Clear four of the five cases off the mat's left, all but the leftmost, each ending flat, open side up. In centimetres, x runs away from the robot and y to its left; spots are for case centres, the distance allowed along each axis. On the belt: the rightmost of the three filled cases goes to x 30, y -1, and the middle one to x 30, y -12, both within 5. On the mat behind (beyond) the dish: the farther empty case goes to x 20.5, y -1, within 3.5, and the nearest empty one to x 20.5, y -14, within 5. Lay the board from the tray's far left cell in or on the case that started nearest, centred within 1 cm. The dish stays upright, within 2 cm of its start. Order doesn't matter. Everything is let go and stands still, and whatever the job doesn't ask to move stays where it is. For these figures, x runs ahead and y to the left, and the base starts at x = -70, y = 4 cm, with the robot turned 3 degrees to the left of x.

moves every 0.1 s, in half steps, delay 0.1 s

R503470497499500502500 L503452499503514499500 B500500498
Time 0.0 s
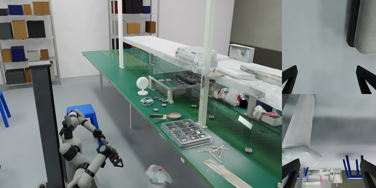C520 R464761620551582524459499591089e404757548 L421816718497600498409496458089e351726748

R509436495498502504500 L504402502505526498500
R512418492 L512368508508534493500
R510430498504500502500 L513370515510532493500e462386472
R505462498498500510500 L504418511506518496500e489404482
R508448497498500504500 L509406509506518496500
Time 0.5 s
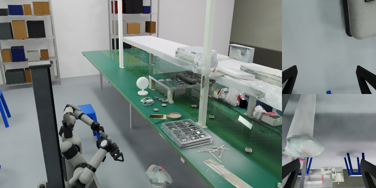C520 R466748619551583524460498592089e407749548 L421795717498600500402498481089e345711744

R504456495496500505500 L505438504503512499500
R507442494499500502500 L506412505505520498500
R506454492495502502500 L504436506503512497500e498420490
R509442491498502499500 L504414506506518496500e489406482
R505454494497502503500 L507434508503512497500
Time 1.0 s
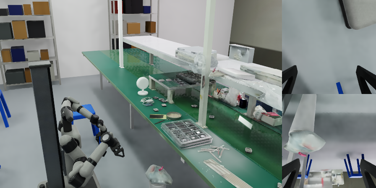C520 R467738618548585523460498592089e408737549 L421781717499600502400499495089e343694742

R508442493 L514404502505520494500
R506456492497502503500 L503438503503512499500
R509440491494502504500 L504414506505520498500
R513428491501502498500 L505388504505528498500e479408479
R509440491497502503500 L505412509506518496500e490412484
